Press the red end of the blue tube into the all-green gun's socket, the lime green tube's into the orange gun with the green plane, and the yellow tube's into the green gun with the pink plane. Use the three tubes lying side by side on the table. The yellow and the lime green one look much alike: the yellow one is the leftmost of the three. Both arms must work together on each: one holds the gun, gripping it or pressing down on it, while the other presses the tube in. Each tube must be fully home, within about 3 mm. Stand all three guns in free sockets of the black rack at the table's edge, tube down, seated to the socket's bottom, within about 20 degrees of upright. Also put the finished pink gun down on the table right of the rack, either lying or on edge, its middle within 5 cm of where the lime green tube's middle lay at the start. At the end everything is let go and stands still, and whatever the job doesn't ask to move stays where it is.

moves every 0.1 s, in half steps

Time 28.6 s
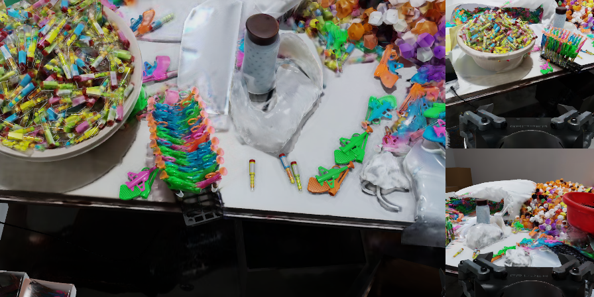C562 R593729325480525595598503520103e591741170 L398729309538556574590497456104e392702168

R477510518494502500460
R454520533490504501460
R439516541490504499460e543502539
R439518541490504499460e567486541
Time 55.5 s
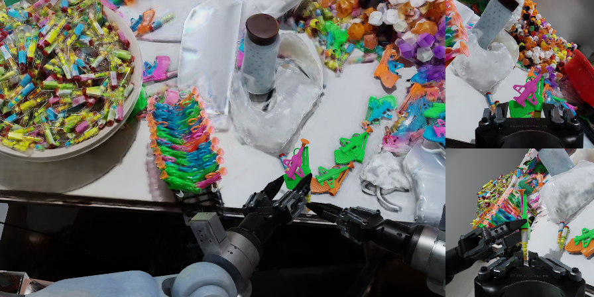C562 R536757357415524547549569553008e636693251 L534753369553531579572435478057e406715293

L502502498
L502502498
L502502498
L502502498
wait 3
R496498500516496499493 L496494496514496499490
R490496503530492498493 L488486495528492498490
R486502501532490498493 L483492491532490498490
R486500503532490498493 L483492493532490498490e507560465
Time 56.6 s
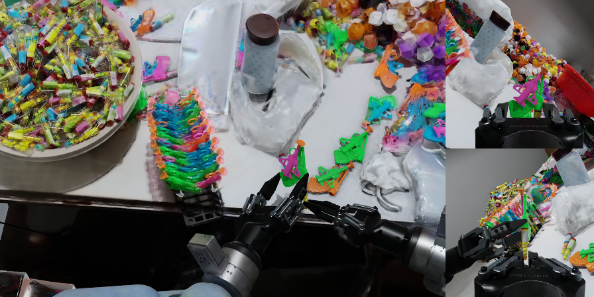C562 R535755357413516547547557567008e635695252 L532749369549516586573438470057e407718292

R486500503532490498493 L483494493532490498490e509572455
R484498505534492498493 L481492493532490496490
R484496507534492498493 L483490493532490498490
R484496505532490498493e483534513 L483492493532490498490e517560457
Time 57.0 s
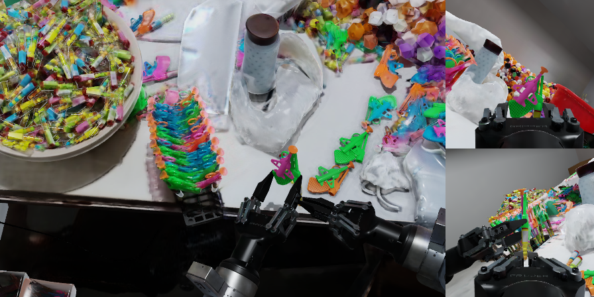C562 R532754358410506543542535584008e632699257 L528745367543490590574447459057e409730284

R484494505532490498493e483534513 L483492493534490498490e518570445
R482492507532492500493 L481494493532490496490
R482490507534492499493 L482492495532490498490
R482490507534490498493 L481492493534490498490e544598384
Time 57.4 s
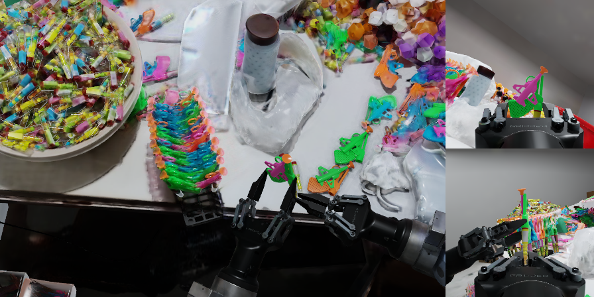C562 R530752359407496538537511592008e628705259 L525741365537465586576458450057e414744272

R486496505518494499493 L486502497518492499514e535574403
R490502503e494520496 L490512501502496500513
R494496502e497518490 L494510496500498500511
L490508495e509522459
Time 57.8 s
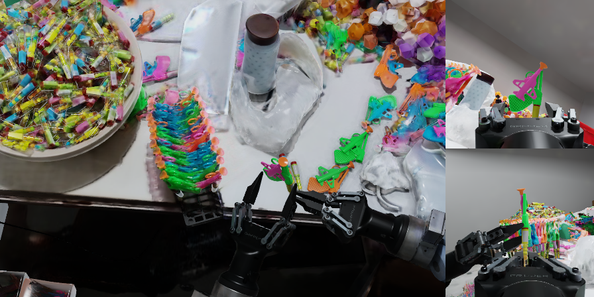C562 R529752360407495536536507593008e627708260 L524742364536462585577460450068e418752261

L492506497e514526451
L488510497
R496502498 L488508497
L492506495e511516461
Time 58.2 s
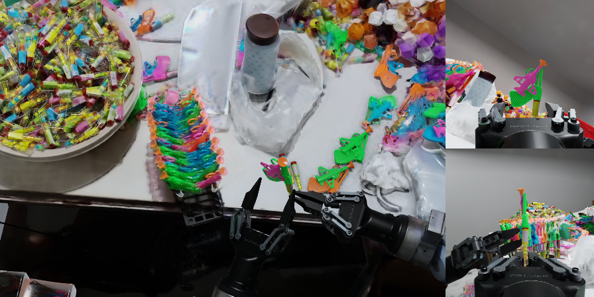C562 R528752360407495536536507593008e627708260 L524745362535462586577460451068e419755255

Re499514490 L492504495e515520453
Re499516490 L486510497
L488506499
L492502499e513514465
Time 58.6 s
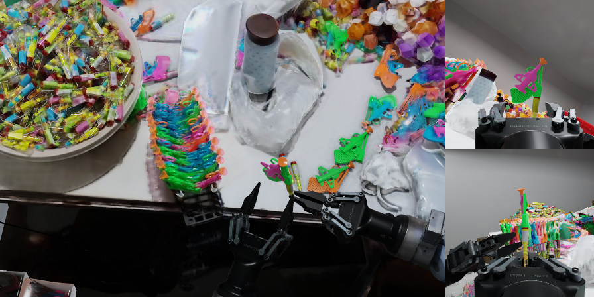C562 R528752360407495536536507593008e627710259 L523746360535462585577460450068e421758248

L498502498498510506500e492504467
L496506498495516512500
L488496501499514512500
L496492498499516512460
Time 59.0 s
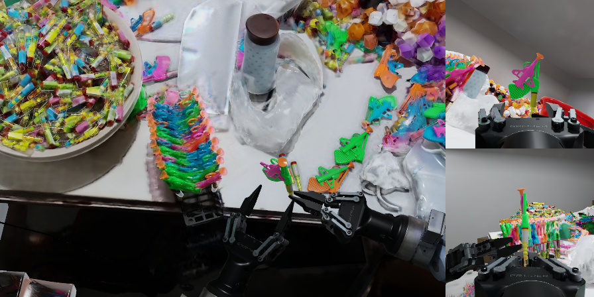C562 R528752360407495536536507593008e626711259 L524748359547468582574464443063e416756245

Re499512492 L504496496499520514460e464482497
Re499514490 L500492498501516512464e475490492
L492496503499514510482
L496498500497518514493
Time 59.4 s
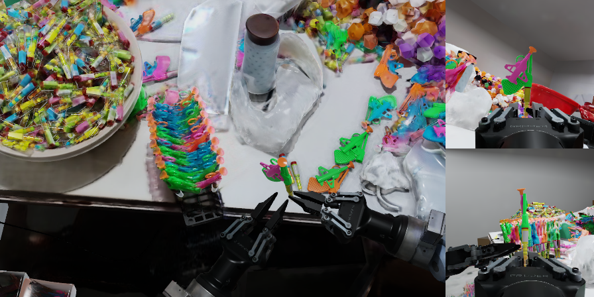C562 R528752360407495536536507593008e626712258 L526749357562475575568469434023e409753246

L494494502499514512500
L498490500499516512500
L502496498497520516500
L498492502501516512500
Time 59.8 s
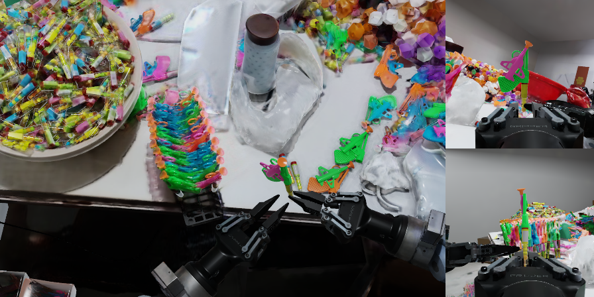C562 R528752360407495536535507593008e626712258 L527750356573484566561473426022e402747250

L496490502502506504500
L496496504
L496498504
L496498504
L494496504
L494496504
L496496504
L496496504
L496496504
L496496504
L496496504
L496498504
L496498502
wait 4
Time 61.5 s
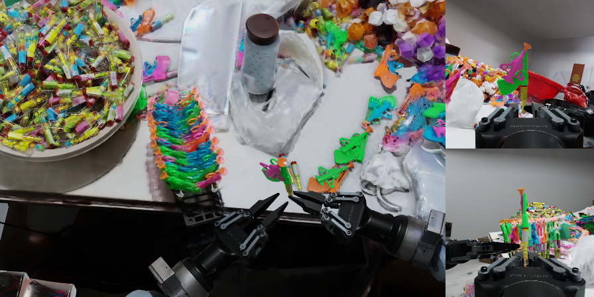C562 R528752360407495536535507593008e626712258 L526749357574484565561474425022e401746251

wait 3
L504498504
L507496508
L511496509
L509496507
L508498505
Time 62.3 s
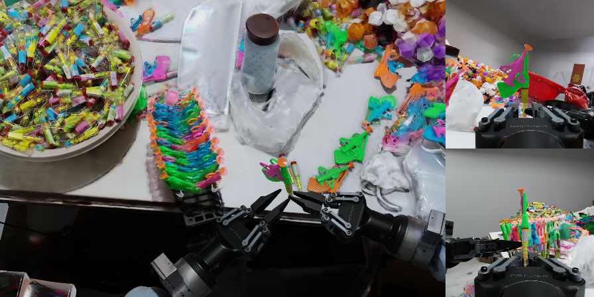C562 R528752360407495536535507593008e626712258 L527748358574484565561474425022e402746252

L509498507
L511498507
L509498507
L508498505
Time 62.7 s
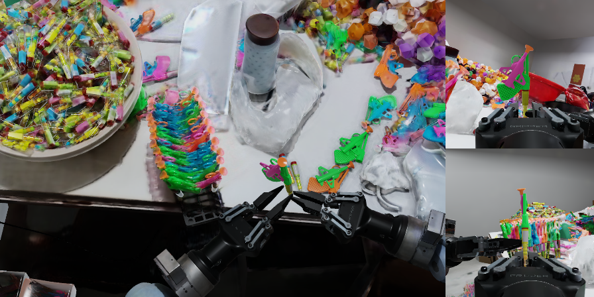C562 R528752360407495536535507593008e626712258 L528747360574484565561475425022e403747253

L508498505502500500500
L510498505
L510500505
L510498505
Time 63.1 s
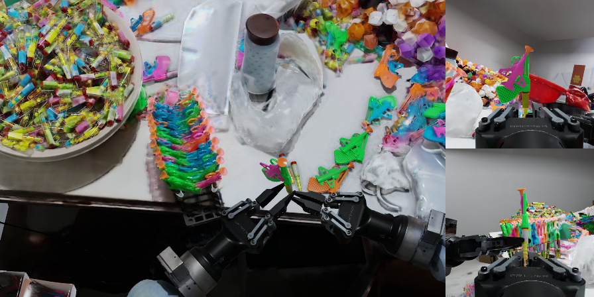C562 R528752360407495536535507593008e626712258 L530746361574483565561475425022e404747254

L508500503
L506502502500500500478
L504504500500500500478
L504502500500502500488
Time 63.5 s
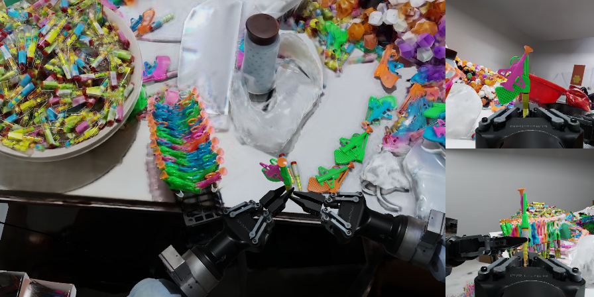C562 R528752360407495536535507593008e626712258 L530746361574483565561476425010e405748255

L502502500498500500491
L502502500498500500491
L502502500498500500491
hold
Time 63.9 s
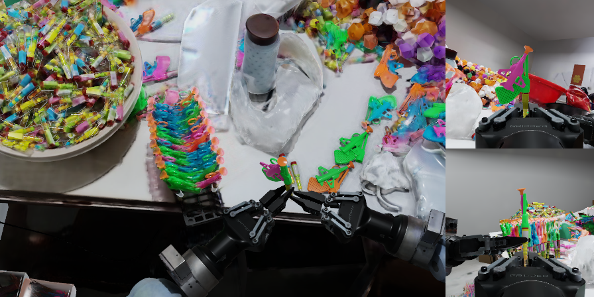C562 R528752360407495536536507593008e626712258 L530746361574483565561475425010e405747255

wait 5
R502500498500500500518
R502500498500500500518
R512500495500500500514
R526502494
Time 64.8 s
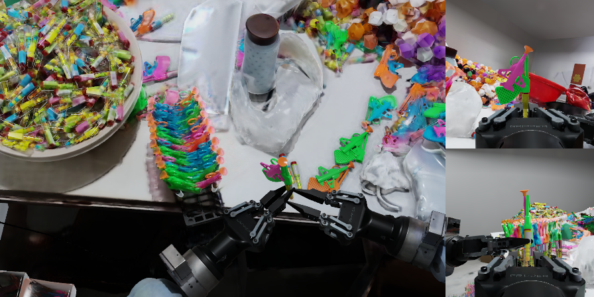C562 R529752358406495535535507594024e627712257 L530747361574484565561475425010e405747255

R528502496
R518502501 L490502497502496500491
R510502501500502498500e501508488 L477504492504492502491
R510502501e501508488 L473508486502492504491
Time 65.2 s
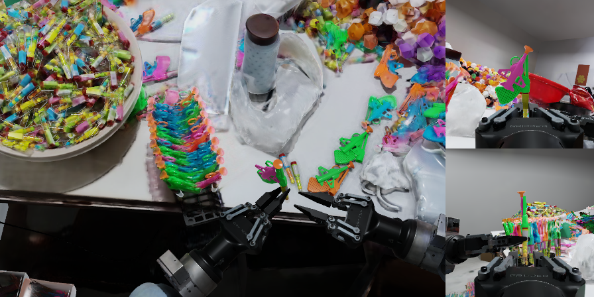C562 R531752357406495535535506594024e628712255 L528747361572483567563476426010e404747253

R510502501 L473506486502492504491
R508502499500500498500 L471502488502490504491
R508502499 L471504488502490504491
R508502503500500496500 L477502490502492504491
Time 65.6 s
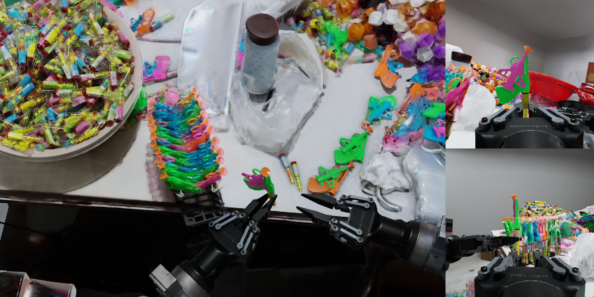C562 R533753356406496535534506594024e628712254 L522748359567484572569479431010e400747249

R502502504500500494500 L475504490502492504491
R498502504497500492500 L473502488504490504491
R494504502497500492500 L471504488504490506491
R494502502500500494500e502500498 L473504488502490506491
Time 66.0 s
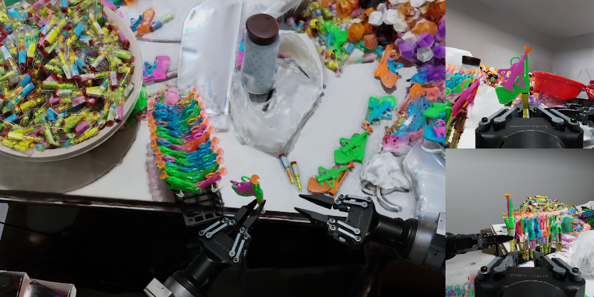C562 R531754356406501534534506594024e629711254 L517749357562485577575484436010e398746245

R494504502500500494500 L471504488502488504491
R496502504500500494500 L477504488502490504491
R488506503497500490500 L475504490504488506491
R480508505497500486500 L471502490505482508491
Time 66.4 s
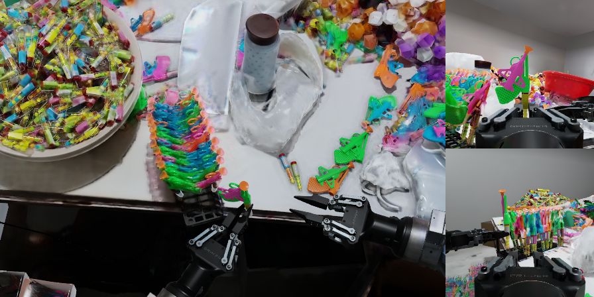C562 R529755356406508533533505594024e629710255 L511750355555485582582489443010e397746241

R474506504497498486500 L473504488505480508491
R474504504497496484500 L481502491505480508491
R472506504497496484500 L488502495505480508491
R472504504499498486500 L492500495507480508491
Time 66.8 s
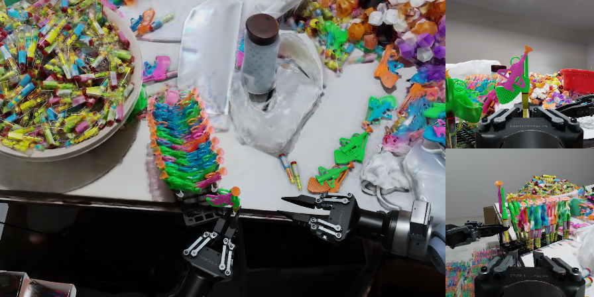C562 R524757357407519530532504595024e629707257 L507751354543485589590496456010e400749237

R474506502499498486500 L486504495504480506491
R476506502497496486500 L478510498502482506491
R474506504497498486500 L474512500505482508491
R482502505499500490500 L482508501502488506491
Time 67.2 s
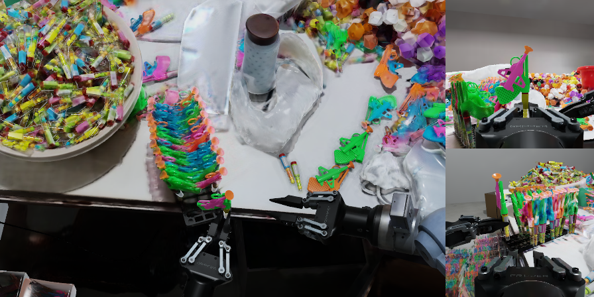C562 R519759357408528528530503595024e628706260 L503751354532483593595501468010e403751235

R486500501499498492500 L482510501500490504491
R490504505499498492500e494506506 L474506502502488506491
R486504505499500492500e494506506 L470508502502488506491
R486504505497500492500 L470508502502488504491
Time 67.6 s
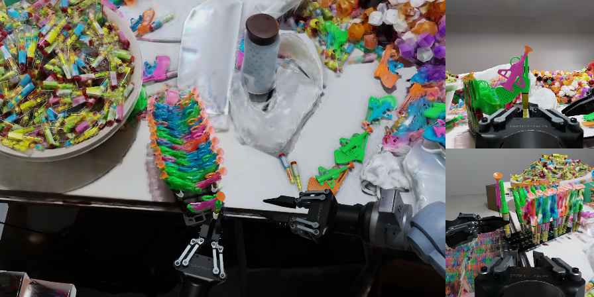C562 R516761356410534526529502596024e627706261 L497753355524483595597505476010e404752233

R486504503497498492500 L470508502504488504491
R488500505500498494500 L476508502502492504491
R490502503500500494500 L478508504502492504491
R488504503499500492500 L476506506502492504491
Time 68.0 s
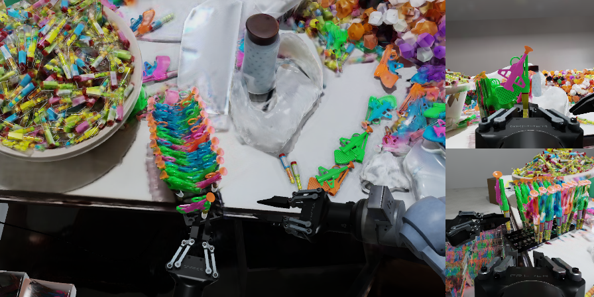C562 R514761356411539525528502596024e626705263 L492754355519481596598508483010e405753232

R488502503499500492500 L478508506500494504491
R490500505500500494500 L480506503502494504491
R492502505500500494500 L480506503502494504491
R492502505 L482508503500494502491
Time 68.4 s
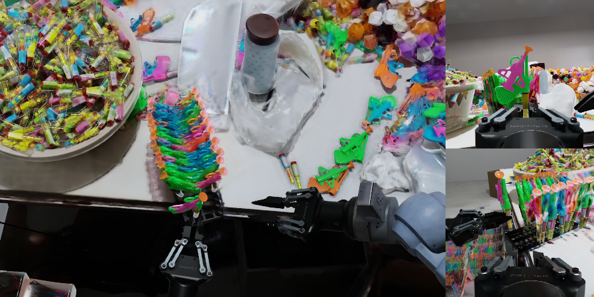C562 R511762356413543524527502596024e625704265 L489756356515481597599510487010e405753231

R492502505500500496500 L486504503502494502491
R494504504500500494500 L488504503
R496500506 L488504503500496502491
R496500504500500496500 L490502505
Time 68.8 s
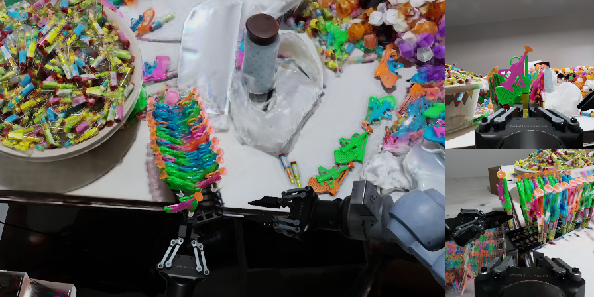C562 R510763356414545523527502596024e624704266 L487756357512481597599512490010e406753231

R494504504500500494500 L492502507
R492500505 L495502508
R492500505500500496500 L495502510
R494504504500500494500 L495502510
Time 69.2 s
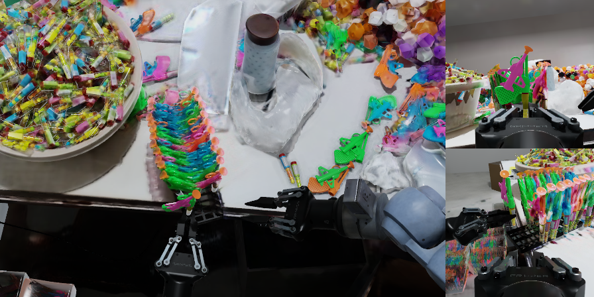C562 R508763356415548522526501597024e624704268 L486757358512481597599512490010e406753232

R492502507500500494500 L495500510
R494502504500500494500 L497500510
R494500504500500494500 L495500510
R494502504 L495502510
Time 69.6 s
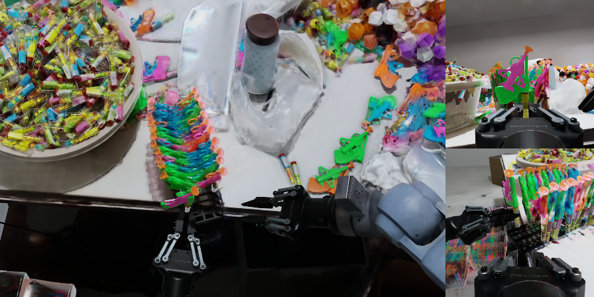C562 R507764356417551521525501597024e623703269 L485758360512481597599512490010e406753232

R492502505502500496500 L495502510
R496502504 L496500506
R498498506 L498498504
R502500506
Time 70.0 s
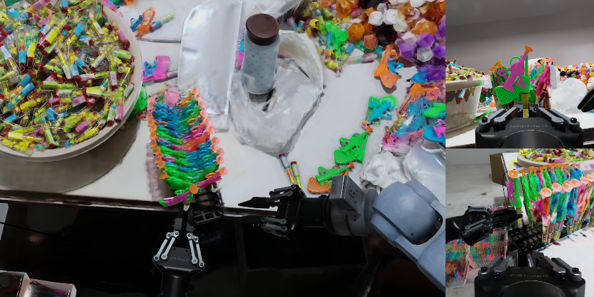C562 R506764356417552521525501597024e622703270 L485758361512481597599512490010e406753233

R502500506
R504500506
R504500506
R504500506
R504500506
R502500506
R502500506
R502500504
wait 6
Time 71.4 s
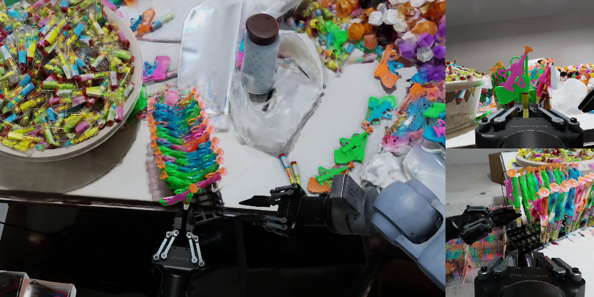C562 R506764357418552521525500597024e622703270 L485758361512481597599512490010e406753233

L500502502
L498504504
L498508504
L500510502
L500510500
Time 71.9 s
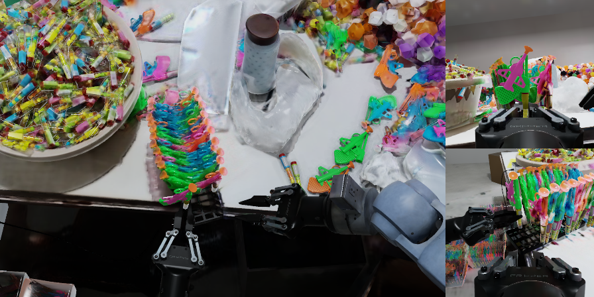C562 R506764357418552521525500597024e622703270 L484759362512481597599512490010e406753233

L500506498
L502504498
L502504498
L502504498
L502504498
L502504498
L502504498
L500504498
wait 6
L502502500
L502504500
L504504498
L506504498
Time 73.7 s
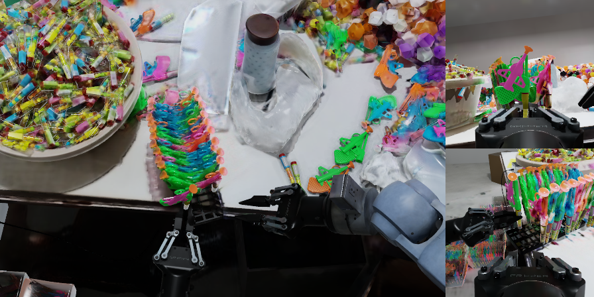C562 R506764357418552521525500597024e622703270 L484760362512480597599512490010e407754233

L506504498
L506502498
L506498498
L508498497
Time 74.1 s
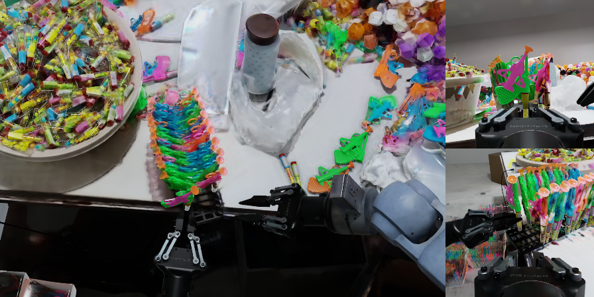C562 R506764357418552521525500597024e622703270 L485760361512481597599512491010e407754233

L506500498
L504502500
L504506500
L502508500
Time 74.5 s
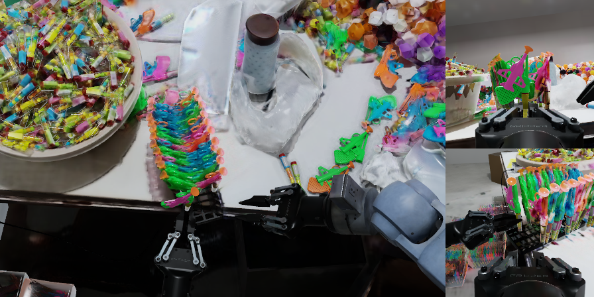C562 R506764357418552521525500597024e622703270 L485761362512481597599512490010e407754233

L502504500
L502504500
L502506500
L502504500
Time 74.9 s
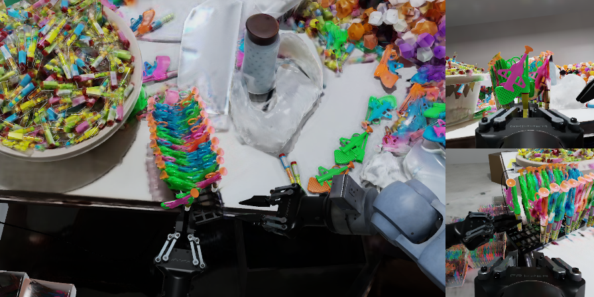C562 R506764357418552521525500597024e622703270 L485762361512480597599512490010e407754233

L502504500
L502504500
L502504500
L502504500
L502504500
L502504500
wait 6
R510498505496508496540 L502502500500498500514
R523496510494516494540 L502502500500498500513
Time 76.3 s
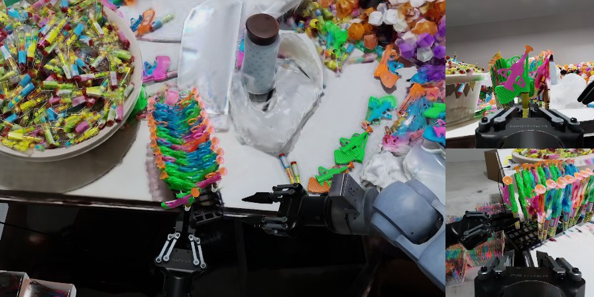C562 R508765358420555524530502596045e623702270 L485763361511481597599512491015e408754233

R523490508494514496532 L502500500500500500511
R521492509494516496513 L497488492
R523490512494518494500 L497486480
R521490507494516494500 L494486476
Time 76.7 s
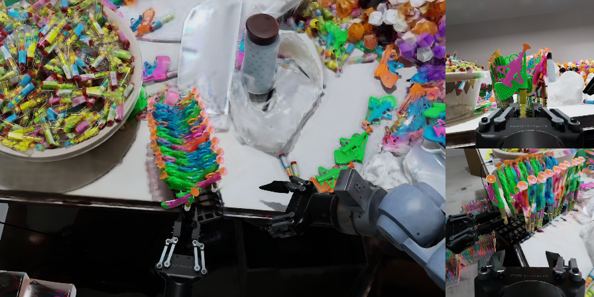C562 R513764360426559531542505591067e625701267 L485764359511481598599512491022e407754231

R515490507496512496500 L496486476
R510492503496508498500 L496486474
R512494505496508498500 L498486472500502500500
R515494507498510498500 L498486470
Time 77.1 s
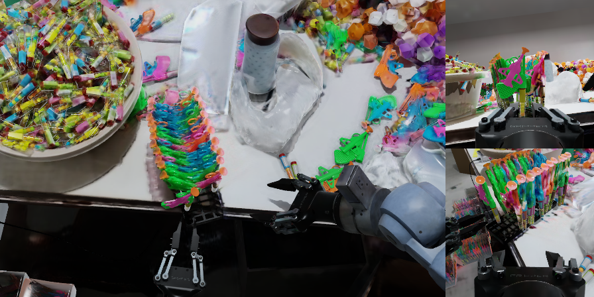C562 R516763362429562534548507587067e626700266 L485764353512482598599513490022e405753228

R512492505498510498500 L496486472
R508494501496506498500e506480500 L498488476
R512496503496510498500e506476502 L509484491494506498500
R523494510496516494500 L522482502486510497500
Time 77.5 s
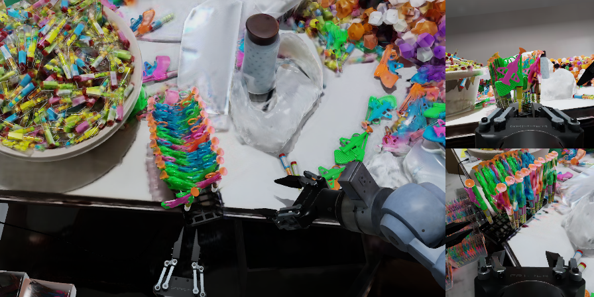C562 R518762363432564537554508584067e627697266 L486765349514486598598512488022e403751226

R525496506494516494500 L525472508486512497500
R510492503496508498500 L515470509494506498500
R512494505496508498500e504474504 L513470513496506498500
R517494509496512496500e504468506 L521476516490508499500
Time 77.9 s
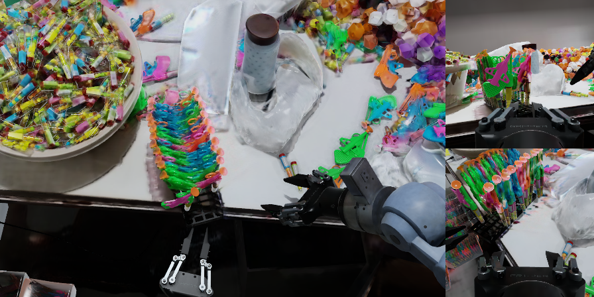C562 R522762365439568541563510577067e627695266 L491764350521498598597510479022e400750228

R521494509496512494500 L521468518488508499500
R516496505496512496500 L521468518490508497500
R517494507496512496500 L519468519490510497500
R517494507496512496500e502466506 L519470519488510499500
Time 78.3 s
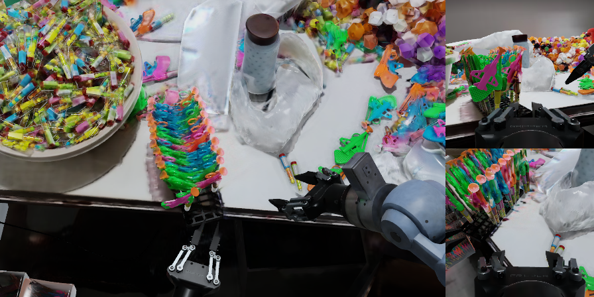C562 R526762367445571544570510571067e628692267 L496763353528510595596507471022e399749232

R517492509496514496500e501458510 L522466520490510499500
R519494507496512496500 L521468518490508499500
R514496505494512496500 L519470519490508499500
R516498505494512496500 L523468518490508499500
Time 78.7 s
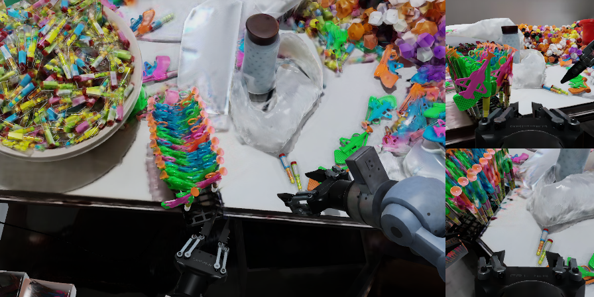C562 R531761368452575546577511563067e627686268 L501762355534522591593503464022e399748236

R513490509496512496500e497462510 L522468520488508499500
R513492507496512496500e495454512 L521468518490506497500
R517494507496512494500 L520466521490504499500
R521496509494514494500 L524472520484504499500
